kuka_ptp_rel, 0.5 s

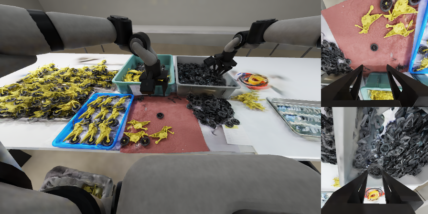R joints -90 48 -77 -73 3 3 -71, 592 -272 130, 21 -4 -98, 95 23 20, 36. L joints -86 51 -69 -103 -3 -57 -77, 398 72 132, -5 -12 -99, 16 98 -12, 59. Torso joints 440. Base. Camera 64 62 394, 70 -1 -72, -1 -100 1

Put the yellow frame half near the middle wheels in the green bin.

R: PTP_REL {A1 3.20, A2 -4.52, A3 2.89, A4 6.64, A5 -1.98, A6 0.96, A7 0.61}
R: GRIP(20.1)
L: PTP_REL {A1 2.80, A2 0.31, A3 1.08, A4 -9.13, A5 -9.58, A6 -10.03, A7 3.34}
L: GRIP(60.2)
